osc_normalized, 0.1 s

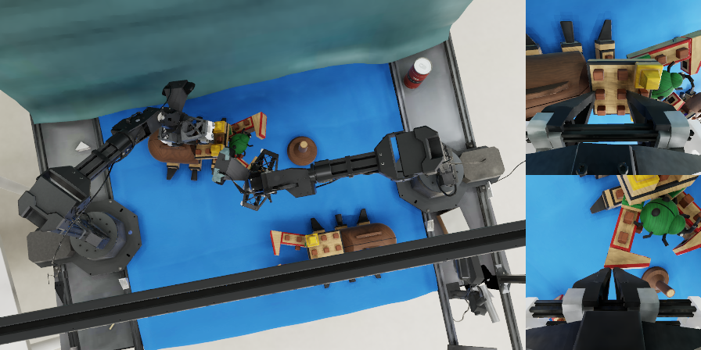R 62 24 132, 26 10 -96, 84 -52 17, 0. L 199 145 115, -9 -43 -90, -22 -87 44, 45. Camera -193 47 1399, 20 -3 -98, -18 -98 0

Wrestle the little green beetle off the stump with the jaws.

[-0.009, 0.011, 0.000, 0.005, -0.009, -0.011, 1.00, 0.000, 0.000, 0.000, 0.000, 0.000, 0.000, 1.00]
